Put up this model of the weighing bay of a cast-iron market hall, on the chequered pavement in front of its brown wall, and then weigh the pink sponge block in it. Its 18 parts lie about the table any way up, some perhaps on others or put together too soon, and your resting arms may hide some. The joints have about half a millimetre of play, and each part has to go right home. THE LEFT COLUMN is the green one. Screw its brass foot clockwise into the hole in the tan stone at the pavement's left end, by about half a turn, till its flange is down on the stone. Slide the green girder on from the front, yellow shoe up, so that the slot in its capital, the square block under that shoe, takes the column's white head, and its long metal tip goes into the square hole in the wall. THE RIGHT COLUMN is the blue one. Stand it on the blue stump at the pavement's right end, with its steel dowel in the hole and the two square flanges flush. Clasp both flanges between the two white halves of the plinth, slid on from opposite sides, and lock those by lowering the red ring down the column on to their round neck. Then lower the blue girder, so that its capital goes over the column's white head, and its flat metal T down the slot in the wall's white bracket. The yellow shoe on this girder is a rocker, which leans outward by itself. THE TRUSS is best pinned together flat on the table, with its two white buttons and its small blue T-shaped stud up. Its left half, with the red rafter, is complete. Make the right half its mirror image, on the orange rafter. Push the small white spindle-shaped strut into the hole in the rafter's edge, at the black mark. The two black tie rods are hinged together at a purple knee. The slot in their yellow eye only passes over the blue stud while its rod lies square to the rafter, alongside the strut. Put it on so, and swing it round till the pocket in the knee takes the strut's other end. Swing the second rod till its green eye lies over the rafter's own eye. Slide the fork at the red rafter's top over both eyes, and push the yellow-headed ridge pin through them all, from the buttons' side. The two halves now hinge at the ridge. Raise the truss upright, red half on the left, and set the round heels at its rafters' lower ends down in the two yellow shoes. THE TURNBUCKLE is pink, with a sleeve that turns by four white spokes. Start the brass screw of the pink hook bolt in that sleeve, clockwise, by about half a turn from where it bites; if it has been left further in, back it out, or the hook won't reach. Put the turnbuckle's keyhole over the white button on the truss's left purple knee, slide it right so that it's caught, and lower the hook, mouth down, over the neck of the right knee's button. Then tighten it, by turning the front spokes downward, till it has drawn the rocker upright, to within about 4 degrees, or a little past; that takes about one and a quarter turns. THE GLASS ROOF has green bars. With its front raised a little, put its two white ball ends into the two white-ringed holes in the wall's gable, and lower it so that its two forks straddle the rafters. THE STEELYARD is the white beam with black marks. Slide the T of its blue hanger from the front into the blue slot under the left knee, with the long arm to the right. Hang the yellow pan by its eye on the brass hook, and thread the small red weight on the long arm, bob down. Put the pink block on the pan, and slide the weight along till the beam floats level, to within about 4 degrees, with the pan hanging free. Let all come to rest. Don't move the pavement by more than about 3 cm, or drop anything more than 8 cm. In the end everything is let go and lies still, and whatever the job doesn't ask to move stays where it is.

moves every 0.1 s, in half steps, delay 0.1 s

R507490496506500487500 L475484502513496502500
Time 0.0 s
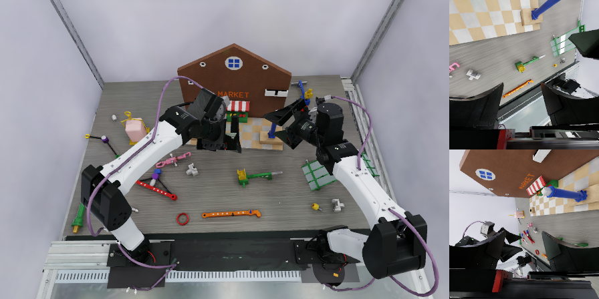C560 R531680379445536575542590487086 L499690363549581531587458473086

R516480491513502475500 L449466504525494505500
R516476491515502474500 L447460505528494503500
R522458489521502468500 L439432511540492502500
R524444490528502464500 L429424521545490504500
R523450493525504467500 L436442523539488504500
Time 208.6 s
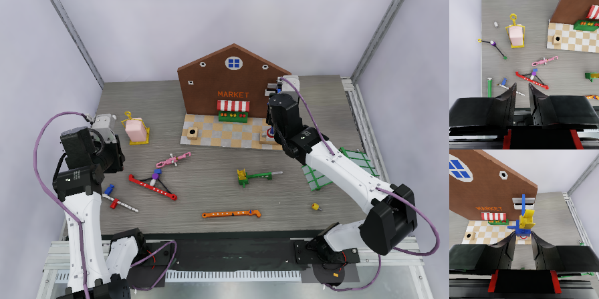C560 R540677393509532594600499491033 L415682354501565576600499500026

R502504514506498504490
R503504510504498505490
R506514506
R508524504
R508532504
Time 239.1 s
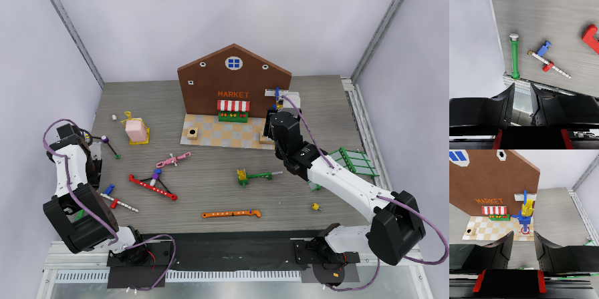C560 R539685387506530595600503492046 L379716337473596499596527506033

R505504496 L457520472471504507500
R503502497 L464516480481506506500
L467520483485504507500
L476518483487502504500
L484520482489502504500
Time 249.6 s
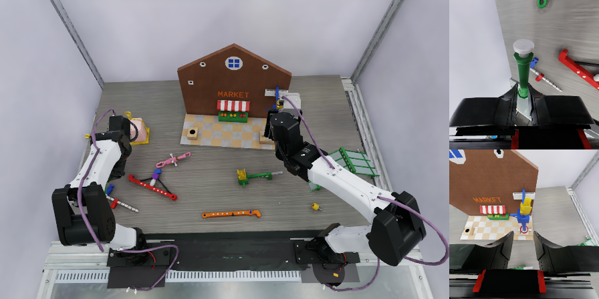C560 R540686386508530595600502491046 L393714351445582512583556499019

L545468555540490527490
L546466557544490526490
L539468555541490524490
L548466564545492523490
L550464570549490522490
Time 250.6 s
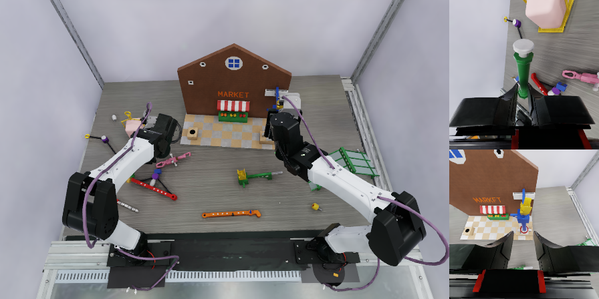C560 R540686386508530595600502491046 L415709368434562542574564522019

L555456573557494507490
L547456567551492507490
L557454572554494504490
L559452573558494503490
L552454563553494502490
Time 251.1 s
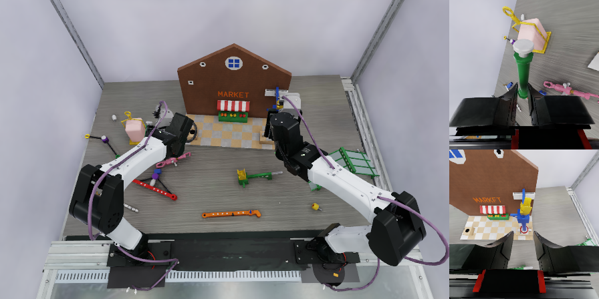C560 R540686386508530595600502491046 L425707377435552555574558534019

L559452567556496499490
L563450570559494494490
L552452563553494495490
L561452566556494490490
L564450570557496488490
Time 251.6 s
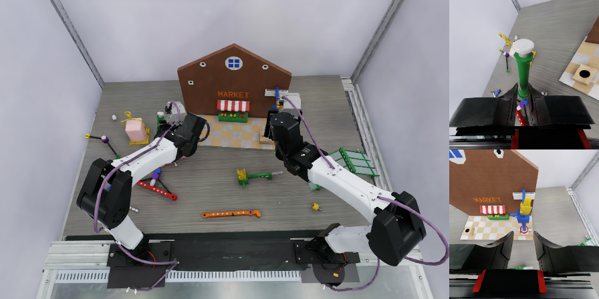C560 R540686386508530595600502491046 L436705386438540567577547543019

L555452560551494490490
L563448564552496485490
L567444565553496483490
L556446556548496485490
L565448557549498482490
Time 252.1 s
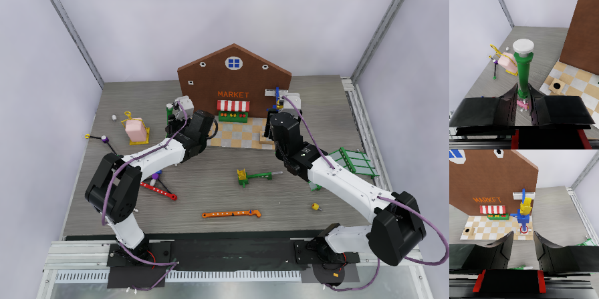C560 R540686386508530595600502491046 L446703396442529576581530550019

L563448558548496480490
L556452551544496481490
L555462547542496480490
L546470540538496481490
L543474535534496483490
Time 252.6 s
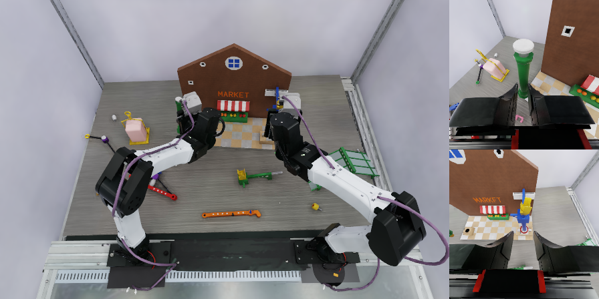C560 R540686386508530595600502491046 L455701404446520582584513552019

L531484526527496485490
L524488517522494489490
L516490512518494490490
L513492508515494493490
L512496505513494494490
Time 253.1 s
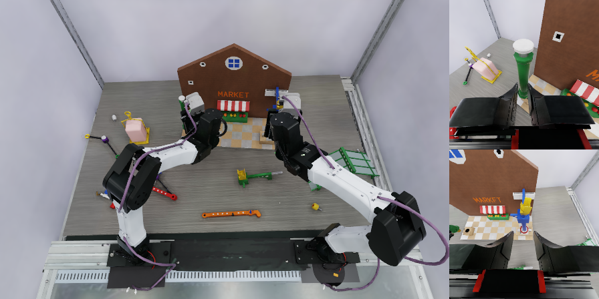C560 R540686386508530595600502491046 L458702407448516584585504553019

L511500503511494496490
L509506501510494497490
L508510499510496497490
L508508498508496498490
L508502498508496498490
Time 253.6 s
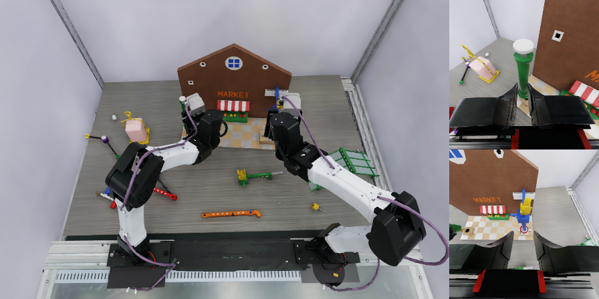C560 R540686386508530595600502491046 L459704408447515584585502553019

L508496499508496498490
L508496499508496498490
L508496498506496498490
L508496498506496498490
L508498498506496498490
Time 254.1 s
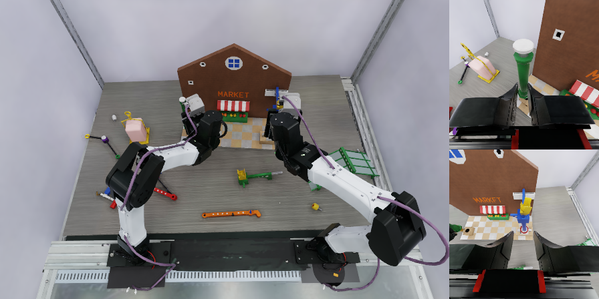C560 R540686386508530595600502491046 L459704408448515584585501553019

L508498498506496498490
L508498498506496500490
L508498498506496498490
L508498498506496498490
L508498498504496499490
L508498498504496499490
L508498498504496501490
L508498498504496501490
L508498498506496498490
L508498498506496498490
L508498498506496498490
L508498498506496498490
L508498498506496498490
L508498498504496499490
L506496498
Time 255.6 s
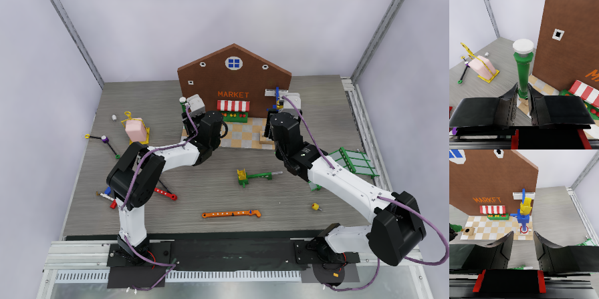C560 R540686386508530595600502491046 L459704408447514584585501553019

L502494499
L501492502
L501492502
L501498504
L501502504
L501506504504500499490
L501508504
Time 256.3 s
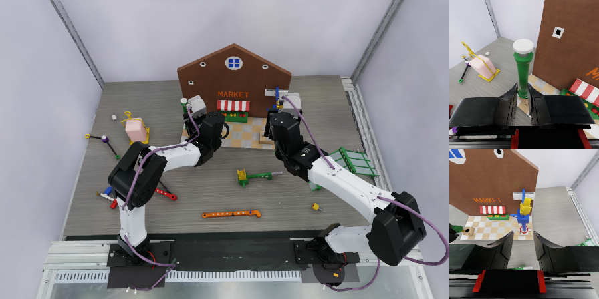C560 R540686386508530595600502491046 L460705407446514583584501554019

L499510503
L499512503503502501490
L498508501
L498504501
hold
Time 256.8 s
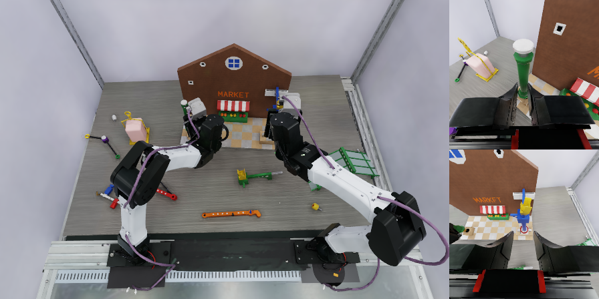C560 R540686386508530595600502491046 L460707408447512584584500554019

hold
hold
hold
hold
L501502502
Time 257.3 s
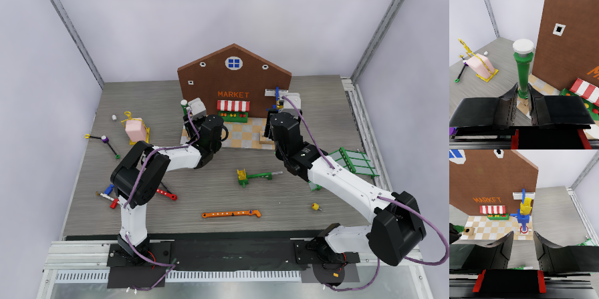C560 R540686386508530595600502491046 L460707408447512584584500553019

L503502503
L505504503
L508504504
L508504504
L508502504
L510500505
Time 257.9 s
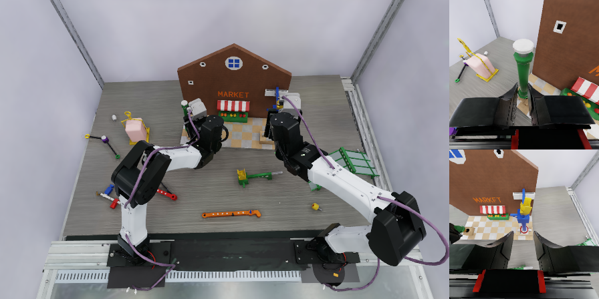C560 R540686386508530595600502491046 L460708408447512584585501553019

L512498505
L512498505
L512494505
L510494505
L510494505
L510494505
L510494505
L510494505
L510494505
L509494503
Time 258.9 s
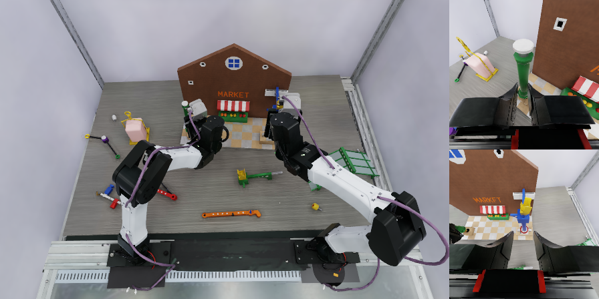C560 R540686386508530595600502491046 L460709408447512584585501553019

L505494503
L503494501
L501494502
L501494502
L501494502
L498496501
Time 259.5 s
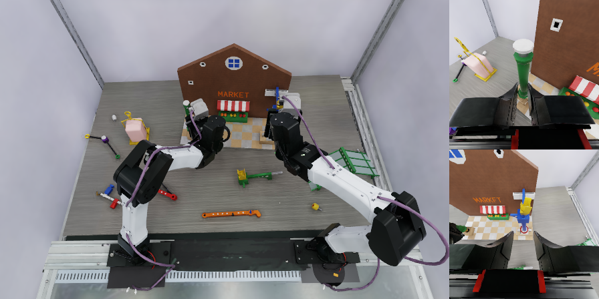C560 R540686386508530595600502491046 L461708408447512584585501553019

hold
hold
hold
hold
hold
L498500501
hold
L498502501
L498504501
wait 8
L500502500
hold
L500504500
hold
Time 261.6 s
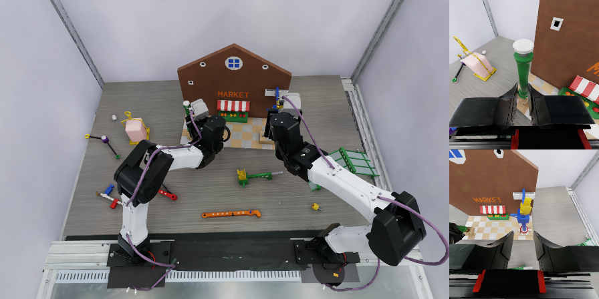C560 R540686386508530595600502491046 L461709408447512584585501553019

hold
hold
hold
hold
L500502500
hold
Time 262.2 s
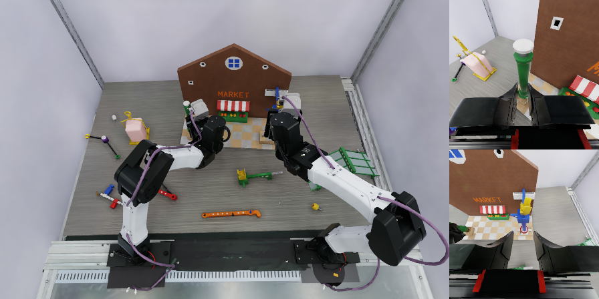C560 R540686386508530595600502491046 L462709408447512584585500553019

L499506498
L499506498
L499506498
L497504499
L497504499
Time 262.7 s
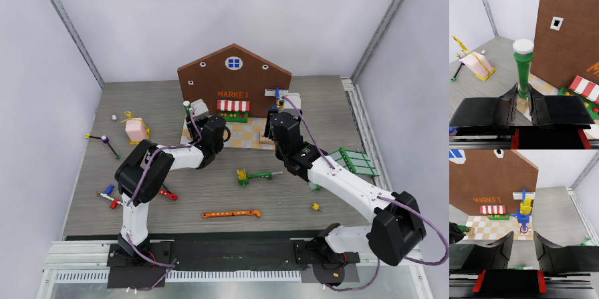C560 R540686386508530595600502491046 L462709408447512584585500553019

L497504499
L499504498
L499504496
L499504496
L497502497
L497502497
L497502497
L497502497
L497502497
L497502497
L497504497
L497504497
L497506499
L497506499
L497506499
L499506498
L499506498
L499506496
L497506497
L497506497
L497506499
L499506498
L499504498
L499504498
L499504498
L499504498
L499504498
L497504499
L497504499
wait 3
L500504500
L500504500
L500506500
hold
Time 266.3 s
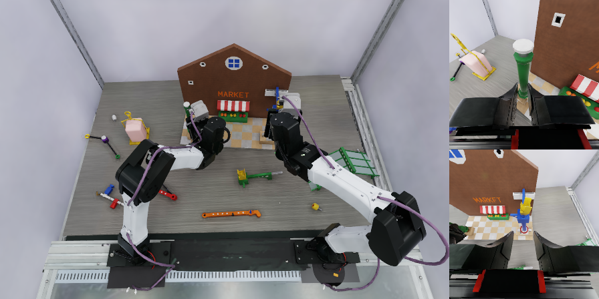C560 R540686386508530595600502491046 L461710408447512584585500553019

hold
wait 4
L500504500
L500506500
L500508500
L500508500
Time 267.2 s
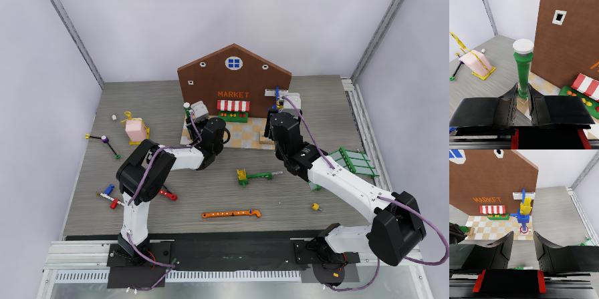C560 R540686386508530595600502491046 L461711408447512584585500553019

L500506500
L500506500
L500506500
L500504500
hold
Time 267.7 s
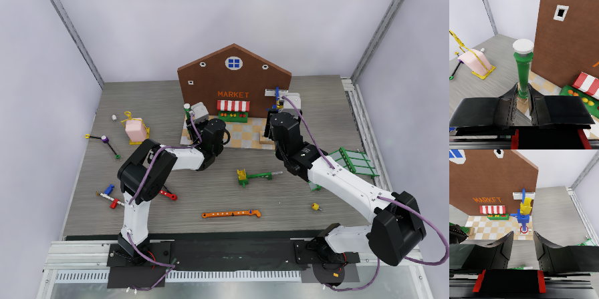C560 R540686386508530595600502491046 L461713408447512584585500553019

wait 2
L500504500
L500504500499498498490
L500506500
L501508502
L501506502
L501506502
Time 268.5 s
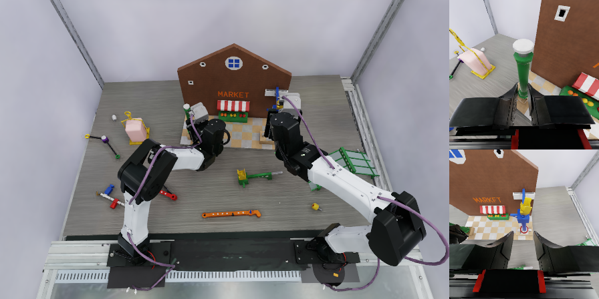C560 R540686386508530595600502491046 L461713408447512584584499554019

L503506501
L503506501
L503508501
L501508502
L501506502
L503506501
L503506501
L503508501
L501508502
L503508501
L503506501
L503508501
L501506502
L501506502
L503506501
L503504501498502501506
L503502501498506501500
L503504501498512501500
L504504501498520501500
L505502503496526501500
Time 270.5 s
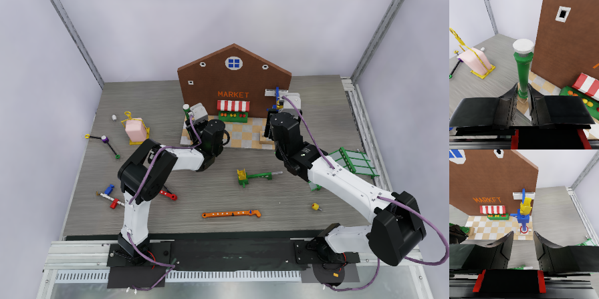C560 R540686386508530595600502491046 L461713408447511584585498553019

L506504504495532504500
L506504504493536504500
L508502504494536506500
L508504504492538507500
L508504506492538507500
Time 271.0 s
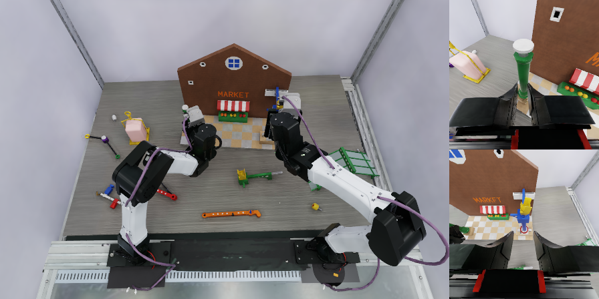C560 R540686386508530595600502491046 L461713408460510591591496541019

L508504504494538506500
L509504503494538506500
L509504503494536508500
L509502503494536508500
L509502501494538508500
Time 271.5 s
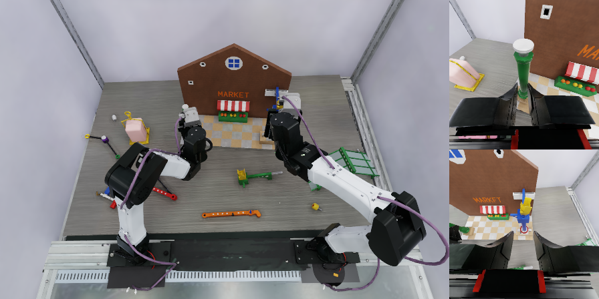C560 R540686386508530595600502491046 L461713408476511596597497525019

L509502501496538506500
L508504499496538506500
L508504499496536506500
L510504499496538508500
L510504499496538508500
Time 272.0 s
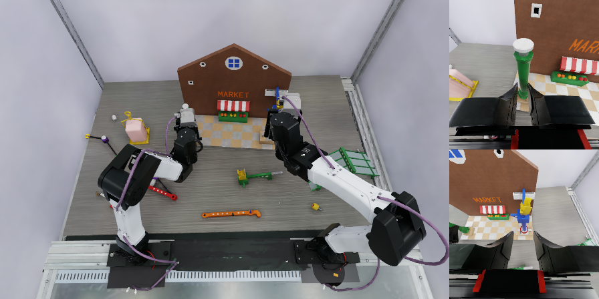C560 R540686386508530595600502491046 L461713408493511599600497507019

L510504499496538508500
L510504499496538508500
L510504497496536508500
L509504495496536508500
L509504495496536508500
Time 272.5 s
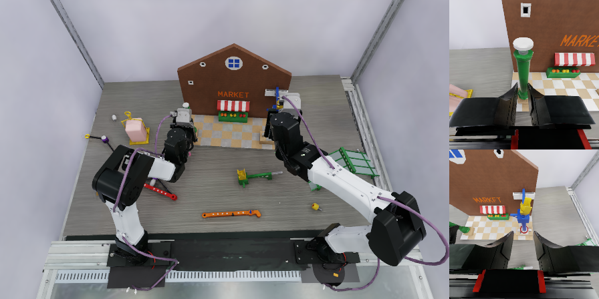C560 R540686386508530595600502491046 L462713409511511599599498489019

L508504493496538508500
L508504493496538508500
L508504491498536507500
L508504491498536507500
L507504489498536507500
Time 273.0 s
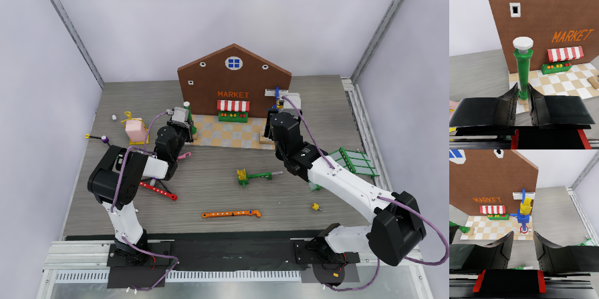C560 R540686386508530595600502491046 L462713409528511595596498472019

L507504489498536507500
L507504489498536507500
L508504491498536507500
L508506491498536507500
L508504493498536507500
